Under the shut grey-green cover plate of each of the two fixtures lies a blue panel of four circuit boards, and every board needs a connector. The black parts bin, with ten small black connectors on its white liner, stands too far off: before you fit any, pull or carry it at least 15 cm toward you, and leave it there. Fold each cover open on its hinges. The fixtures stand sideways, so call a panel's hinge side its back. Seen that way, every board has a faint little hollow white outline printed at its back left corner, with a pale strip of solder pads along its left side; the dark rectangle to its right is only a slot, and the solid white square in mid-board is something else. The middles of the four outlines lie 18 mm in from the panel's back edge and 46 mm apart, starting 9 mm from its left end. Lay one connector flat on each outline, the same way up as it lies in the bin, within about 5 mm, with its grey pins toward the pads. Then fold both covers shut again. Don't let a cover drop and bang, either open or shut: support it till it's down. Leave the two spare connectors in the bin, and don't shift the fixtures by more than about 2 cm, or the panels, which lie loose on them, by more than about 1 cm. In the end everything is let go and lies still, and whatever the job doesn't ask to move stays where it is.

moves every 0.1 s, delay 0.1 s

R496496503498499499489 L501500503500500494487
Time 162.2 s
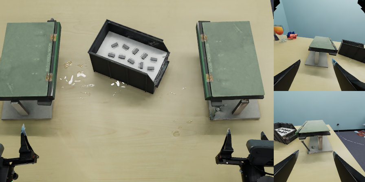C566 R572711315503516599599512495086 L416704314492508599599490508085

R492491506496498497489 L502500506499500489487
R483477513493496494475 L504497513500499474472
R477468518490494490480 L506494519500498462477
R466471527485489487472 L508490525501496450467
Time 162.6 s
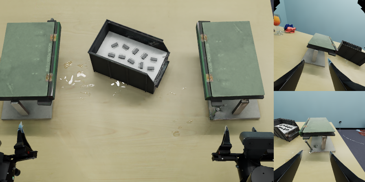C566 R565705319498527596600505501059 L418707318494515599593465511054

R458481532479486484481 L509488529501494443477
R450494535476480483480 L509490530500492440475
R446500537475476482488 L508491530500491440485
R442503537476471485495 L507496525500492448493
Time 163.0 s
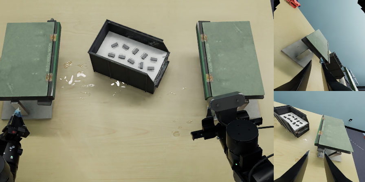C566 R546701333485556581596487526031 L422707329496522597545413521018

R441503536478468487500 L507500521500493455500
R442503533480466491500 L505499515501495469500
R443503531482464493500 L503497511501497479500
R449503526485466496500 L502495506502499489500
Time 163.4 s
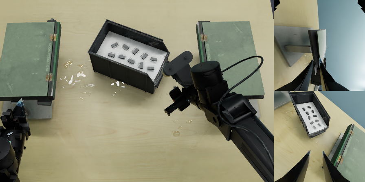C566 R523701349466577553575488565030 L423709335497525597503403525018

R455503521487469499500 L502494503502500495500
R464502514490475500500 L501494501
R471501510492479502500 L501495501
R481500504495486502500 L501496501
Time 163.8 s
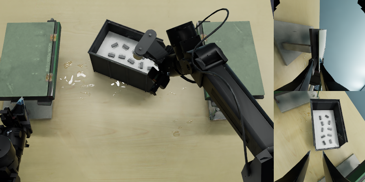C566 R508703358453583529550498587030 L424709335497524597500403524018

R487499500496490502500 L501496501
R493498498498494501500 L501496501
R496498497499497501500 L501497501
R498498496
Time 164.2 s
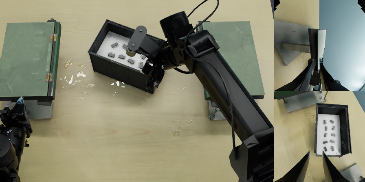C566 R506703359450583524543500590030 L424708336497524597499403524018

R498497497
R498497497
R498497497
R498498497
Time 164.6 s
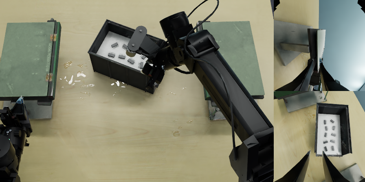C566 R506703358450583523543501590030 L424708336498523597499403523018

R498498498
R499499499
hold
hold
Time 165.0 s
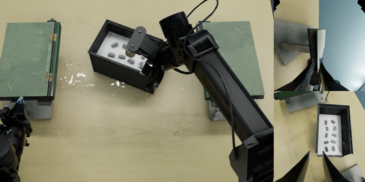C566 R505703358449583522542501591030 L424708336498523597499403523018

hold
R498502501
R495506502
R490513505500499500500
R487520507
R488522507
R489518507
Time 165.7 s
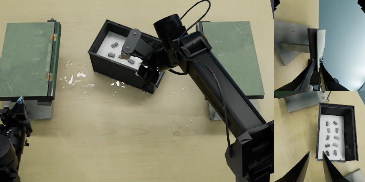C566 R501708359449583521540502592030 L424708336498523597499403523018

R493513506
R497511504
R500508503500501499470
R501506503500501499470
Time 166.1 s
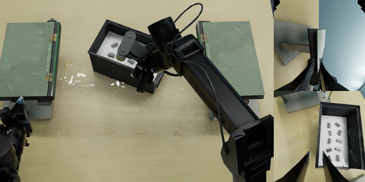C566 R498711360448583521540502592016 L424708336498523597499403523018

R501505502500501499484
R500504500
R500501500
R500498500
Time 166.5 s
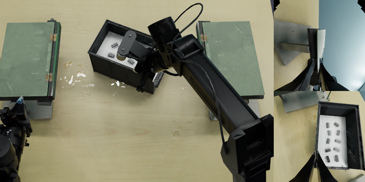C566 R499711361449583522541501591003 L424708336498523597499403523018

R500492499
R499487498
R497487492500503500498
R495488487501506501498
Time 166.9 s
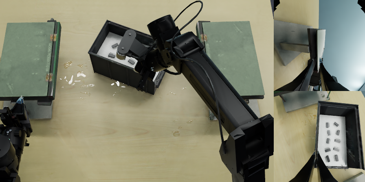C566 R499710359451584522543502590003 L424708336498523597499403523018

R491489477501511501498
R489489471502515502498
R485489464503521502498
R483488459504526502498
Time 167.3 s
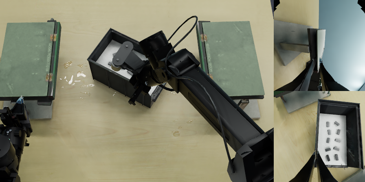C566 R495710343458586529559501580003 L424708336498523597499403523018

R482487454504531502498
R481487453505535503498
R482487455506538503498
R484486457507539503498
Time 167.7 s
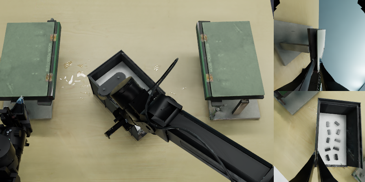C566 R488709322472587541582499557003 L424708336498523597499403523018

R489487461506538502498
R493487466507537501498
R497489476508533500498
R500491482508529499498
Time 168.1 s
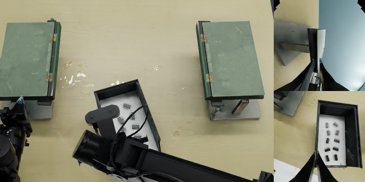C566 R483708303490586549597499522003 L424708336498523597499403523018

R503493491508522499498
R505497496508517499498
R506501503508511499498
R506504507507506499498
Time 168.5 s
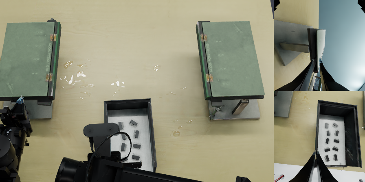C566 R481710297499585553600499502003 L424708336498523597499403523018

R507504509506504498498
R507503509505503498498
R509501508504503497498
R509500508504503497498
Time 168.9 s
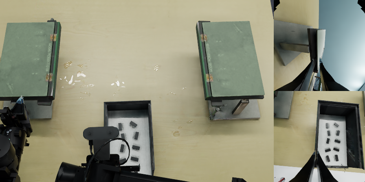C566 R481711298498584554600501502003 L424708336498523597499403523018

R509500508504503497526
R509500508504503496526
R508499507504502497517
R505497505503501498500
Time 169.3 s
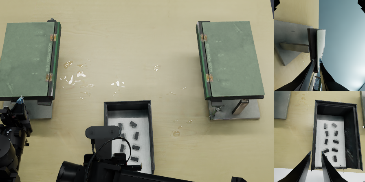C566 R483711299502583555600498500027 L424708336498523597499403523018

R503491499
R501486494
R500480488
R500476485
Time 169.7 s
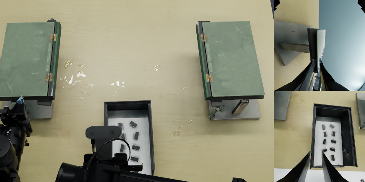C566 R483708297502583556600497500027 L424708336498523597499403523018

R502480488
R502486492
R502493496
R501496499
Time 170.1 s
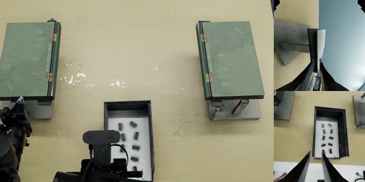C566 R483702293502583556600497500027 L424708336498523597499403523018

R501497500
R501497500
R500497500
R500497500
R500498500
hold
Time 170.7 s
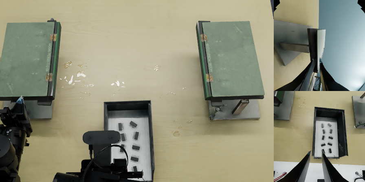C566 R483702293503582557600497500027 L424708336498523597499403523018

hold
R505499502502502502500 L501499500
R510499505503504503500 L502499501
R523500511506510508495 L502499505
R533501517509515511495 L502499508
